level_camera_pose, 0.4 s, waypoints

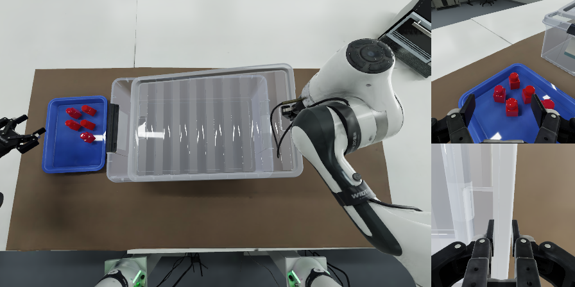R 265 626 195, 5 100 1, 100 -5 6, 21. L -654 721 199, 48 48 74, 82 4 -56, 80. Camera 879, 1 99 17, 100 -1 0
R566657299505600501600495506021 L336680300548548574582504444080

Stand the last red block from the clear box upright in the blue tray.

R553665301500600500600500504000 L335674291551550570581500441080
